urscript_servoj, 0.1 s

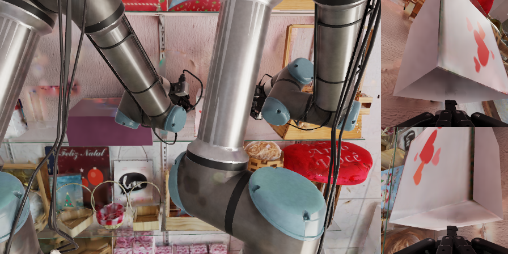R joints 51 -75 130 -178 -48 57, 605 -324 102, 75 25 -62, 64 -1 77, 0. L joints 55 -59 113 -200 -98 -105, 645 -115 100, 59 -59 -55, -61 12 -78, 1. Camera -338 -59 421, 92 -5 -38, -5 -100 1
servoj([0.8870, -1.3165, 2.2678, -3.1110, -0.8458, 1.0000]) # right
rq_move(255) # right
servoj([0.9518, -1.0252, 1.9721, -3.4984, -1.7138, -1.8316]) # left
rq_move(253) # left

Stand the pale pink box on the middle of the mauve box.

servoj([0.8988, -1.3074, 2.2630, -3.1246, -0.8517, 1.0108]) # right
rq_move(254) # right
servoj([0.9463, -1.0176, 1.9653, -3.4990, -1.7097, -1.8355]) # left
rq_move(255) # left
